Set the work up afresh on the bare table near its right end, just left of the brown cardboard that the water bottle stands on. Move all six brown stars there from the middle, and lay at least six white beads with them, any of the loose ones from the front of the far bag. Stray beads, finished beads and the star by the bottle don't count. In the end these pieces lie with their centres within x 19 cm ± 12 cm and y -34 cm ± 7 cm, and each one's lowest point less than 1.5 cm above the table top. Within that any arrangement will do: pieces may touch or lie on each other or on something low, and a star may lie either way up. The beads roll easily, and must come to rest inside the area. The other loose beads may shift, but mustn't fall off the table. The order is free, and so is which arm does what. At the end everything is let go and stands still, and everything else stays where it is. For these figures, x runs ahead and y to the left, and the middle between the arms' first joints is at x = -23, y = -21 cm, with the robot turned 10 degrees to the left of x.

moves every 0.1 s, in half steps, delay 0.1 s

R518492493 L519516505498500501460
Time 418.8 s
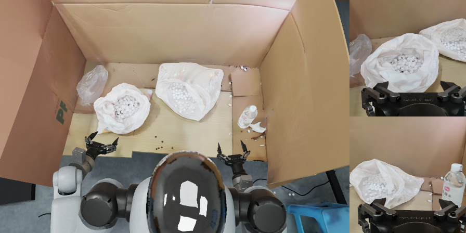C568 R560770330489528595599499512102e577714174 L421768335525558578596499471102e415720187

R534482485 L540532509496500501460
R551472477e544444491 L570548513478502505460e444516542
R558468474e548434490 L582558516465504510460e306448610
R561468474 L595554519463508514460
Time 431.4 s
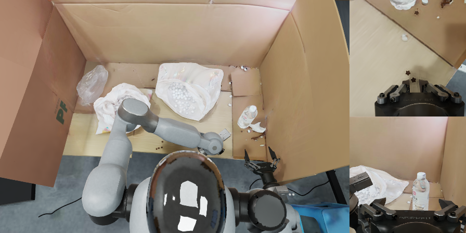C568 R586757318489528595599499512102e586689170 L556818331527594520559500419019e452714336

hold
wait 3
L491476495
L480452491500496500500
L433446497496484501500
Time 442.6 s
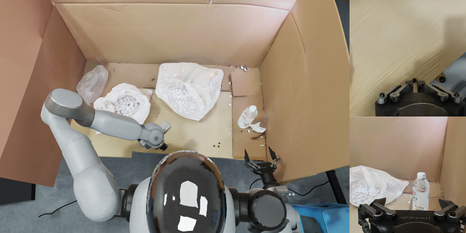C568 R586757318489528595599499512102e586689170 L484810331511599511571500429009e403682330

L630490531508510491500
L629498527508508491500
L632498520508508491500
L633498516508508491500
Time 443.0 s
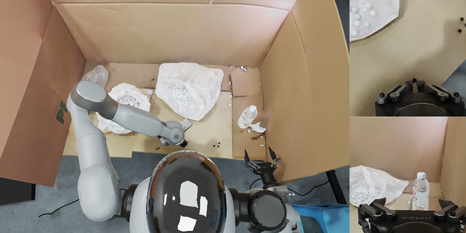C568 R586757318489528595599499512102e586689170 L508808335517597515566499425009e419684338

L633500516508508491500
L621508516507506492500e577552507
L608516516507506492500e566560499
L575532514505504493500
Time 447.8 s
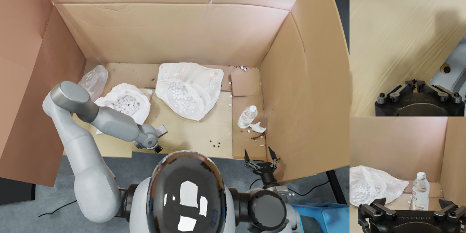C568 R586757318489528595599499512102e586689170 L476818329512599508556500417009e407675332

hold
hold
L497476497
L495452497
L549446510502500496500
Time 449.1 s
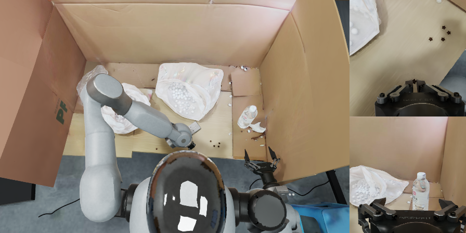C568 R586757318489528595599499512102e586689170 L522808334522596516558501418009e435680342

L617516499505498491500
L584532502505498493500
L556542509503498495500e523576487
L525540508e497572484
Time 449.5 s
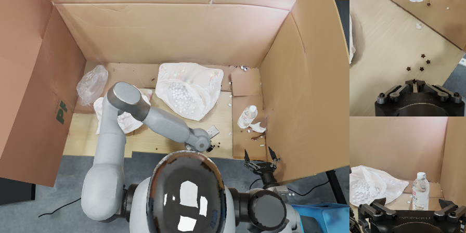C568 R586757318489528595599499512102e586689170 L543812333527594520558501418009e447694342

L511532504
L506512508502498499512
L504502502500498500512
L503500497499500498509e491514495
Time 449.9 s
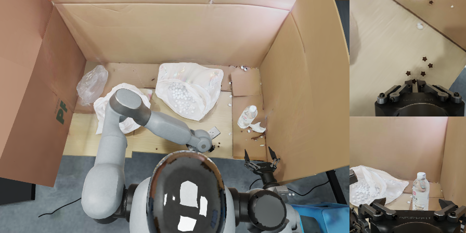C568 R586757318489528595599499512102e586689170 L545817334527594521559501419014e446702340

Le491514495
hold
L504496499
L503496500
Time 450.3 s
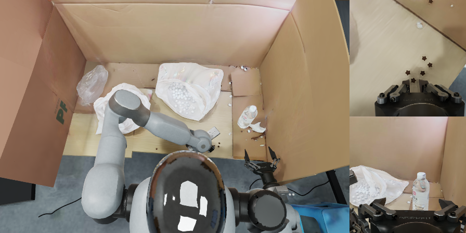C568 R586757318489528595599499512102e586689170 L545818334528594520559500419019e446704340

hold
hold
hold
hold
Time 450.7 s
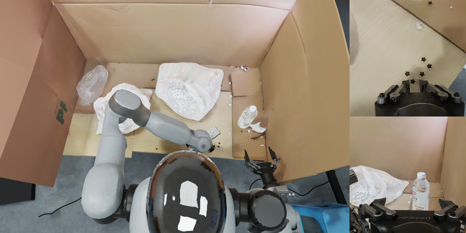C568 R586757318489528595599499512102e586689170 L545817334528594520559500419019e445703340

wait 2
L492478493
L483454488498498501500
L439448485495486504500
L399454483494474505500e403498488
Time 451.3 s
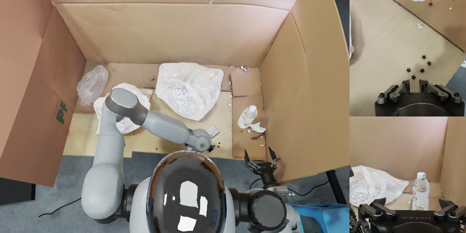C568 R586757318489528595599499512102e586689170 L541812333526594520561500421019e441701340

L373474482492470506500e383510473
L375490475488470504500
L370498479489470506500
L368500483489470506500
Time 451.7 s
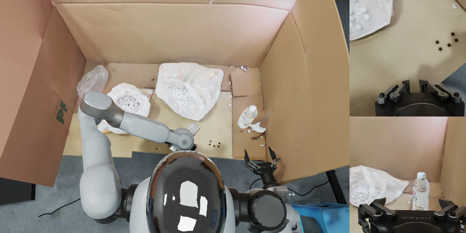C568 R586757318489528595599499512102e586689170 L515807331517597519577499437019e419701334

L365500482489470506500e385502436
L366500487491470508500e386502425
L378504482491472505500
L386508486491472505500
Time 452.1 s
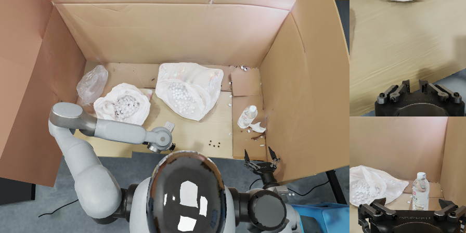C568 R586757318489528595599499512102e586689170 L486807329509598516590499456019e396699323

L424520489494482505500
L462528494497494503500e477512472
L486520496e490516485
L493508501
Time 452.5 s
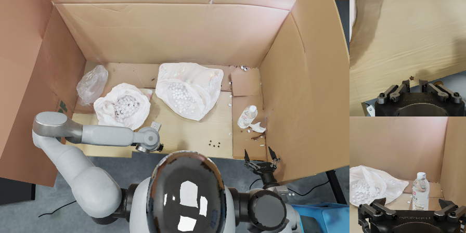C568 R586757318489528595599499512102e586689170 L473811327505599513594500465019e386698314

hold
hold
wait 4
L500510500
L500520500
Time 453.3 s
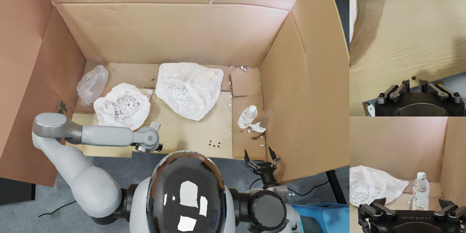C568 R586757318489528595599499512102e586689170 L473811328505599513594500465019e386699313

L499530498
L496534498
L496526498
L497518500
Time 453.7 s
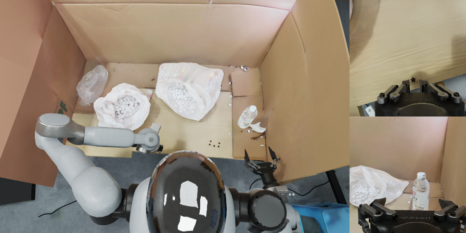C568 R586757318489528595599499512102e586689170 L473817328505599513594500465019e387701314

L500510500500498500486
L499504498500498500486
L494502499500500500492
L494502499
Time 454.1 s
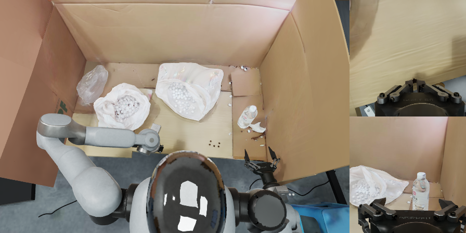C568 R586757318489528595599499512102e586689170 L473818328505599513594499466009e388702314

L496502498
L496502498
L496502498
L496502498
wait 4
L499474496
L499448493501502502500
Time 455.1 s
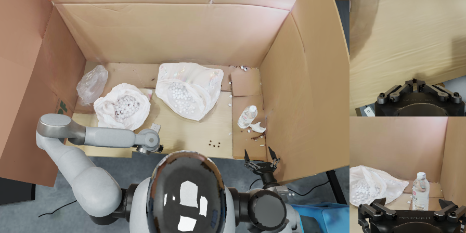C568 R586757318489528595599499512102e586689170 L473817328505599513594500466009e388702314

L561442512505514496500
L615450528507522492500
L641470538509526492500e586536562
L637490539511524494500e595544554
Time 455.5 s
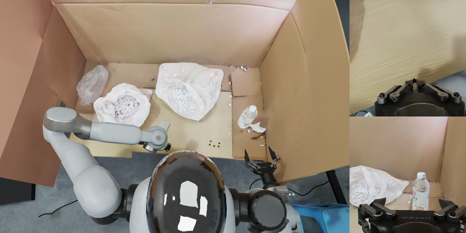C568 R586757318489528595599499512102e586689170 L487808330508599515590499456009e396702321

L639500527507522492500
L638500522508524494500
L642498514508524494500
L643498506506524495500
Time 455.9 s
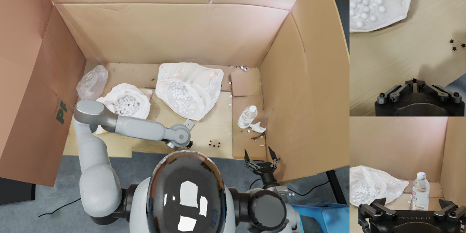C568 R586757318489528595599499512102e586689170 L516808334516597518580499440009e418709331

L642498507508522494500
L642500507508522494500
L632508507506522495500
L623512509506520495500
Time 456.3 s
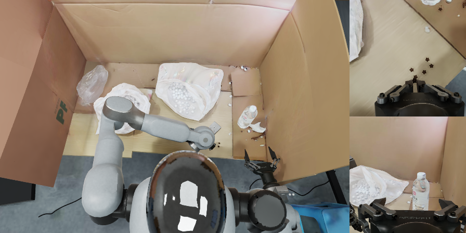C568 R586757318489528595599499512102e586689170 L545808334523595520567499426009e441712336

L587530512505514496500
L557546511503512497500
L522548511
L508536507
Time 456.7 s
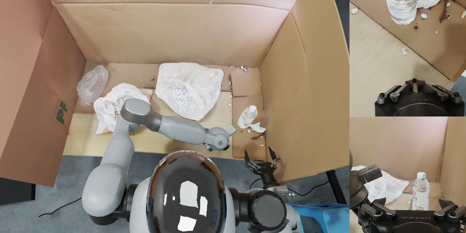C568 R586757318489528595599499512102e586689170 L562814336528594520559500419009e456715335

L503518503500500500516e514488504
L503504500500500500516e512480508
L505494503502500499512
L503498500
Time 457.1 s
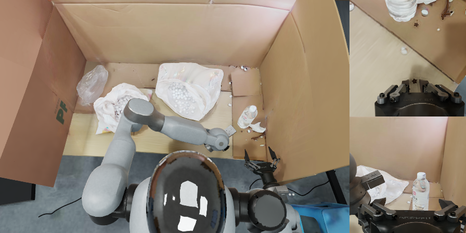C568 R586757318489528595599499512102e586689170 L563818336528594520559500419022e458714335

hold
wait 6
L495476497
L485452491
L457430507
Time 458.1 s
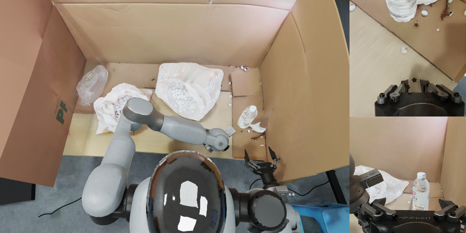C568 R586757318489528595599499512102e586689170 L562815335528594520559500419024e455712336

L428424522
L403450552503500497500
L398476561
L394496575e406440501
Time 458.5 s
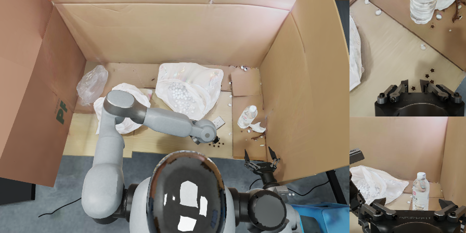C568 R586757318489528595599499512102e586689170 L546803343529593521559500419024e439703339

L402498586e422434499
L416500606503500500500
L426504619
L444508622
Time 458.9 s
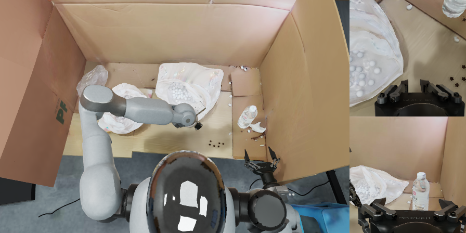C568 R586757318489528595599499512102e586689170 L528803361531593521558499418024e424693339

L456514620503496500500e506466508
L473526581e522472511
L486534547
L497524512
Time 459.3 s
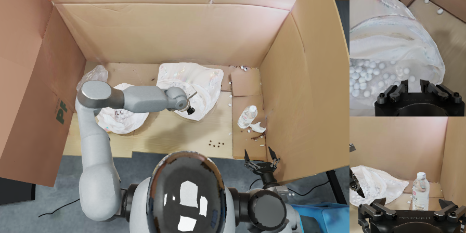C568 R586757318489528595599499512102e586689170 L521806380531593522559500419024e424688339

L498512504
L498504501e504492502
Le504492502
hold
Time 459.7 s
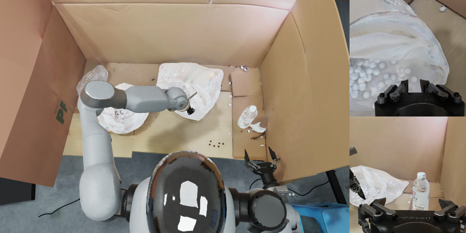C568 R586757318489528595599499512102e586689170 L521808381530593522559500419024e426689340

hold
hold
L503512503
L505524503
L506536501
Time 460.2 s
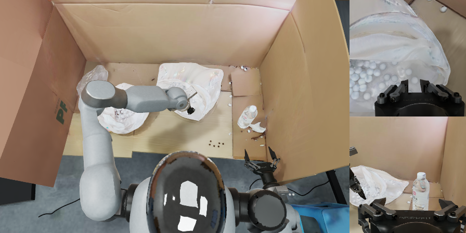C568 R586757318489528595599499512102e586689170 L521809382530593522559500419024e426689340

L503540500e532496508
L501532502e533486509
L495518507
L495508507500500500483
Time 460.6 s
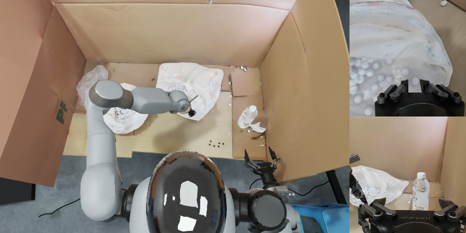C568 R586757318489528595599499512102e586689170 L523816381530593522559500419024e432689341

L497504503500500500483
L497504500500500500489e510488502
L497504500500500500493e510488502
L496502501501500502493
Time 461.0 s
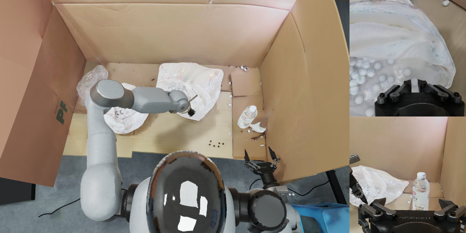C568 R586757318489528595599499512102e586689170 L523817382531593522559500419014e433689341

L497502500500500500493
hold
hold
hold
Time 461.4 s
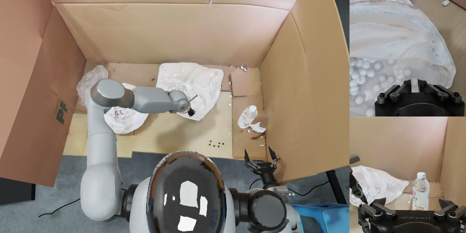C568 R586757318489528595599499512102e586689170 L523817382531593522558500419014e433688342

hold
L491478495
L484456490
L493434457
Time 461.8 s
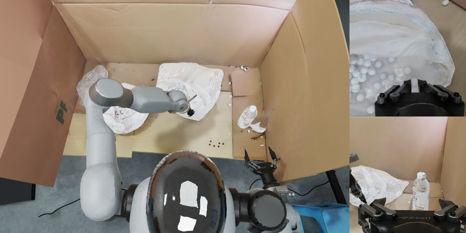C568 R586757318489528595599499512102e586689170 L522816381531593522559499419014e433687341

L507424420
L544448385501504494490
L565478376502504496490e519500505
L595496388e558524512
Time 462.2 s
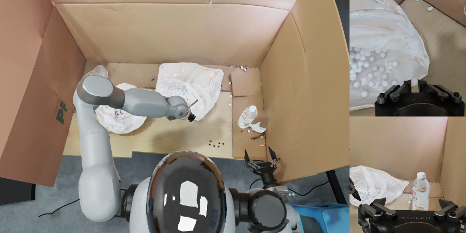C568 R586757318489528595599499512102e586689170 L523803367531592524560501420014e428681341

L614496416499504496490
L629496453502502493490
L629502476
L619518492e583574492
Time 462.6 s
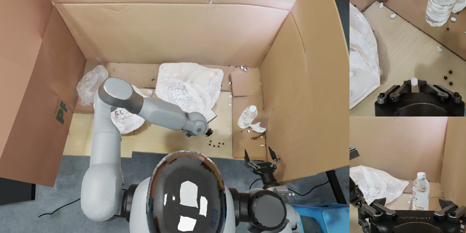C568 R586757318489528595599499512102e586689170 L546804351533592523558500419014e443688343

L602534503502498496490e569586483
L560552508
L534554514
L513546516
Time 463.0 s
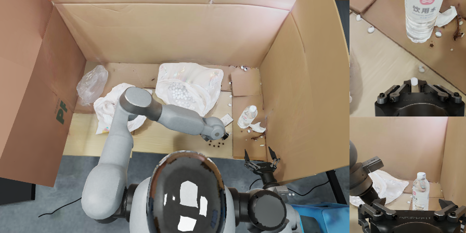C568 R586757318489528595599499512102e586689170 L564811350535591524558500419014e457700340

L506532508e503540488
L505512503500498500514
L505500503499498498511
L503498500500500500509
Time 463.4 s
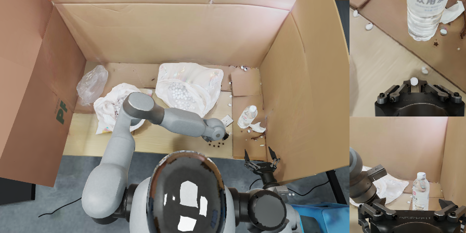C568 R586757318489528595599499512102e586689170 L565817351534591525559500419019e458706338

L503498500
L503498500
L504496499
L504498499
hold
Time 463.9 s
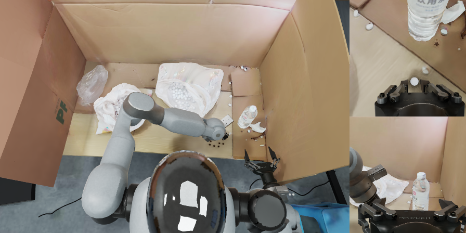C568 R586757318489528595599499512102e586689170 L565817352534591525559500419024e458706338

hold
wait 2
L492476496
L483454488
L449434487
